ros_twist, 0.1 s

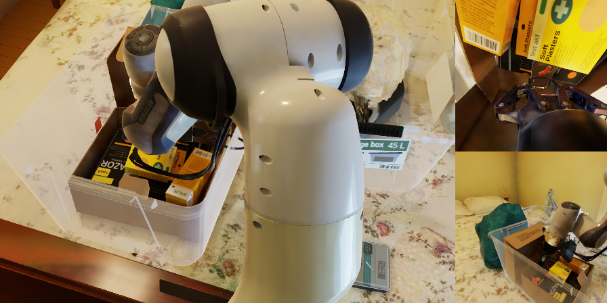R 492 427 97, 29 12 -95, -36 93 0, 52. Camera -208 9 936, 62 23 -75, 36 -93 0

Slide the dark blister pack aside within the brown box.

twist: {linear: {x: 0.000, y: 0.000, z: 0.000}, angular: {x: 0.00, y: 0.00, z: 0.00}}
gripper: {position: 0.011}
